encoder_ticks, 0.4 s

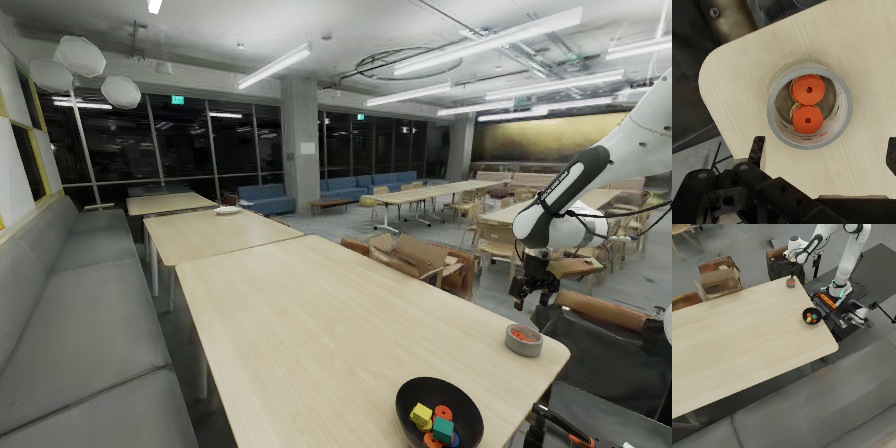R joints -56 -2 8 -149 2 149 -18, 297 -323 139, 0 0 -100, 53 85 0, 84. Camera 206 570 587, 68 -69 -26, -71 -70 -1
1416,2023,2140,348,2072,3738,1846,84

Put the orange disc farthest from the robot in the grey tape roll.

1416,2029,2140,351,2071,3741,1847,84
